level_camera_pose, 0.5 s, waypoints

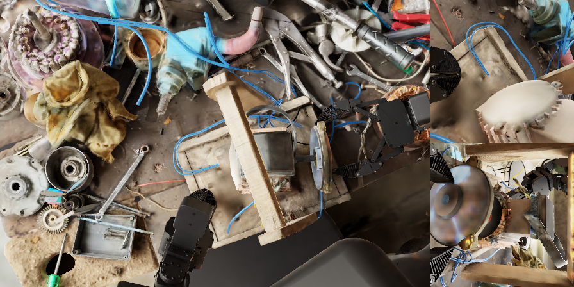R 201 919 132, -88 39 -26, -28 1 96, 85. L -21 964 42, 23 76 61, 93 1 -35, 0. Camera 1013, 0 99 15, 100 0 0
R550730283412539474472501596085 L495741261523576561593501465000

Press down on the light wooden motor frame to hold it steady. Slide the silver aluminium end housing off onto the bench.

R563728285441576474465505594045 L495742260523577560594500465000
